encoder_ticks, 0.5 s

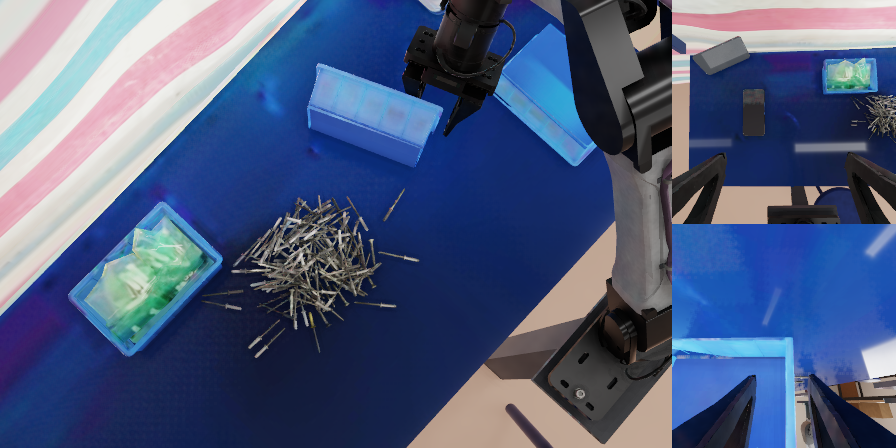R joints -20 128 88 -75 -27 43, 321 -266 43, -20 56 -81, -94 -35 -1, 38. L joints 12 73 90 -79 6 12, 273 274 318, 48 0 -88, -2 -100 -1, 90. Camera 196 29 959, 13 -14 -98, -73 -68 0
1815,3506,3048,1194,1738,2537,38,2183,2883,3074,1154,2111,2185,90

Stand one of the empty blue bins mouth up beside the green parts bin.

1817,3500,3050,1180,1737,2535,0,2183,2883,3074,1154,2111,2185,90
